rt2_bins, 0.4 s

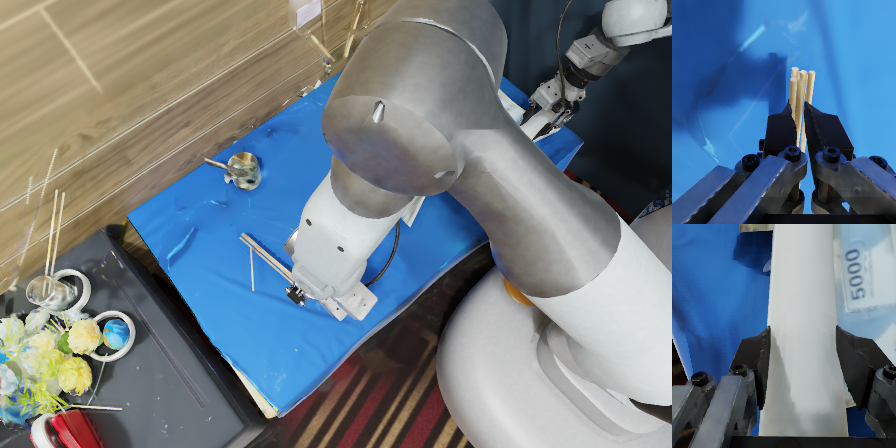R 330 -244 40, 7 34 -94, 98 -18 1, 39. L 389 358 52, 24 4 -97, -13 99 1, 7. Camera 165 466 930, 29 -25 -92, -67 -75 -1

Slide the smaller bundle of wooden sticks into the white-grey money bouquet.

0 128 128 128 128 128 128 167 130 128 128 127 128 30 253
